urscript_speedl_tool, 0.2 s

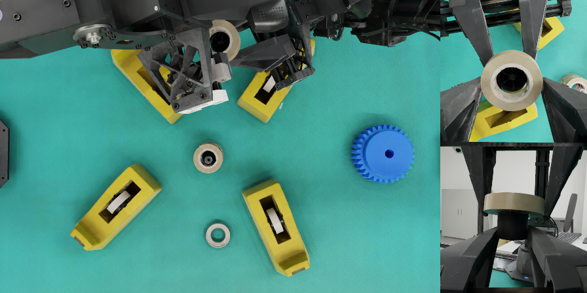R 2 499 131, -81 -43 -39, -42 -3 91, 22. L -9 466 128, 40 91 11, 27 0 -96, 47. Camera 722, 0 100 2, 100 0 0

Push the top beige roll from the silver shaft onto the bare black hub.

speedl(in_tool([-0.003, 0.001, 0.001, 0.01, -0.01, 0.00]), a=5) # right
rq_move(255) # right
speedl(in_tool([0.024, 0.000, 0.011, 0.00, 0.00, 0.00]), a=5) # left
rq_move(249) # left
